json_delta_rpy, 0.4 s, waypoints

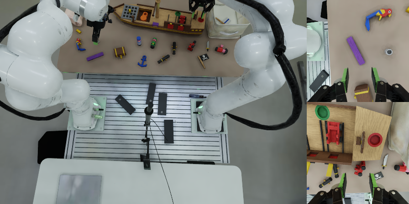R 495 -268 181, -11 2 -99, -4 -100 -1, 48. L 347 313 134, -18 35 -92, 98 -2 -20, 48. Camera -240 -26 1003, 25 0 -97, 3 -100 1

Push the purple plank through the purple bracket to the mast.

{"right": {"position": {"x": -96.5, "y": -101.6, "z": 63.4}, "rotation": {"roll": -0.5, "pitch": -6.0, "yaw": 11.9}, "grip": 0.55}, "left": {"position": {"x": -12.8, "y": -16.0, "z": -53.3}, "rotation": {"roll": 9.8, "pitch": -11.2, "yaw": 24.8}, "grip": 0.55}}
